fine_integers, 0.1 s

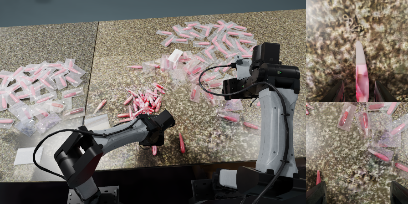R 278 -304 313, 47 2 -88, 2 -100 -1, 69. L 213 -2 53, 19 -4 -98, -7 -100 3, 34. Camera -93 -4 871, 53 -1 -85, -7 -100 -3
27840,-30365,31278,-30372,-195,-7503,6889,21335,-199,5284,30929,-1042,2920,3421

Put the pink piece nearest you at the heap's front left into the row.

27820,-30361,31306,-30372,-195,-7509,7044,25789,2934,10013,30083,-7121,3585,3494
